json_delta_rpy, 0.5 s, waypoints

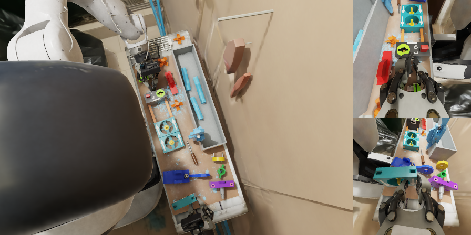R 249 -191 78, -5 92 -40, 98 12 16, 20. L 200 262 45, 7 -87 -49, -100 -8 0, 0. Camera 216 -62 1056, 5 18 -98, 97 -25 0

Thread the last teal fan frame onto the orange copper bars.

{"right": {"position": {"x": -42.8, "y": 39.0, "z": 37.7}, "rotation": {"roll": -16.0, "pitch": -33.2, "yaw": 25.2}, "grip": 0.00}, "left": {"position": {"x": -0.2, "y": -0.1, "z": -0.1}}}
